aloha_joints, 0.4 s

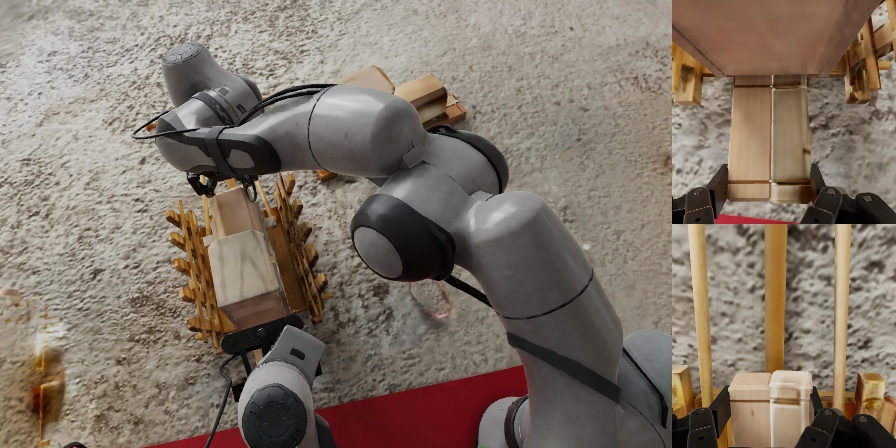R joints 14 57 12 -64 -5 111 31, 664 -10 70, -18 2 -98, -12 -99 0, 65. L joints 24 -28 -95 -165 -66 169 -3, 277 36 97, 34 -5 -94, -13 -99 0, 66. Camera 83 15 972, 42 -20 -89, -42 -91 0
[0.411, -0.489, -1.652, -2.872, -1.149, 2.958, -0.044, 0.74, 0.252, 0.987, 0.212, -1.119, -0.093, 1.931, 0.538, 0.73]

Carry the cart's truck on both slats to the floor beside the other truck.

[0.274, -0.579, -1.483, -2.886, -1.082, 2.845, -0.080, 0.30, 0.250, 0.961, 0.214, -1.105, -0.090, 1.897, 0.538, 0.28]
